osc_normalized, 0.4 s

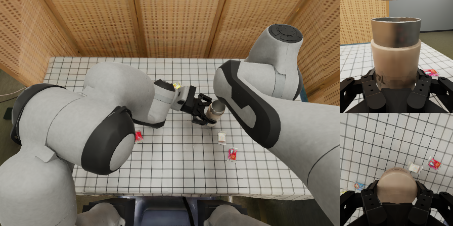R 439 -259 237, 0 0 -100, -96 -26 0, 61. L 435 -213 108, -25 -93 -26, -97 26 0, 61. Camera 136 -21 859, 37 1 -93, 1 -100 0

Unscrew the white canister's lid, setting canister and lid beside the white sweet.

[-0.254, -0.653, 0.001, 0.008, 0.005, -0.058, 0.51, -0.264, -0.512, -0.007, 0.000, 0.000, 0.000, 0.51]
